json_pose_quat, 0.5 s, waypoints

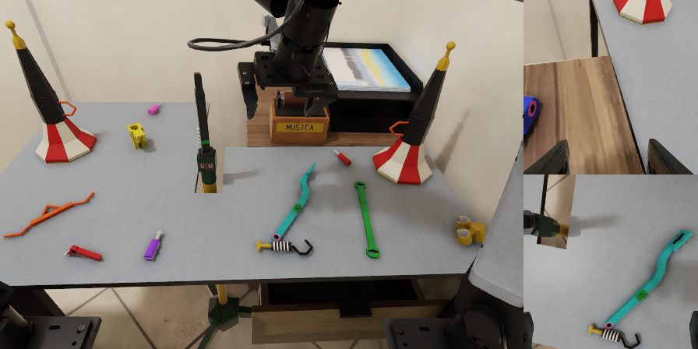R 297 -53 202, 28 15 -95, 22 -97 -8, 98. L 149 594 112, 80 -19 -57, -18 -98 8, 49. Camera -166 -14 465, 75 -2 -66, -1 -100 3
{"right": {"position": [0.297, -0.053, 0.202], "rotation": [0.059, -0.981, -0.104, -0.151], "gripper": 0.098}, "left": {"position": [0.149, 0.594, 0.112], "rotation": [0.078, 0.884, -0.062, 0.457], "gripper": 0.049}}

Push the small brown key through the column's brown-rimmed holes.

{"left": {"position": [0.124, 0.648, 0.092], "rotation": [0.070, 0.897, -0.025, 0.436], "gripper": 0.050}}
